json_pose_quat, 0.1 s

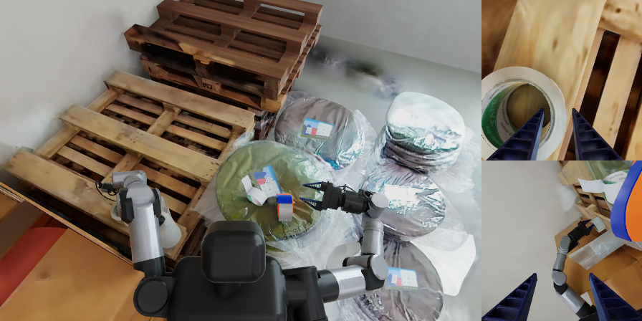R 391 -305 242, 36 93 -11, -58 13 -81, 61. L 448 541 58, 7 46 -88, 99 -15 0, 35. Camera -84 -50 1247, 54 1 -84, -1 -100 -2
{"right": {"position": [0.391, -0.305, 0.242], "rotation": [0.662, -0.655, 0.355, 0.084], "gripper": 0.061}, "left": {"position": [0.448, 0.541, 0.058], "rotation": [0.159, -0.737, -0.631, -0.182], "gripper": 0.035}}

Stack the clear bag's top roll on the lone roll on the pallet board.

{"right": {"position": [0.392, -0.305, 0.242], "rotation": [0.663, -0.654, 0.355, 0.084], "gripper": 0.062}, "left": {"position": [0.438, 0.531, 0.113], "rotation": [0.152, -0.743, -0.627, -0.180], "gripper": 0.036}}
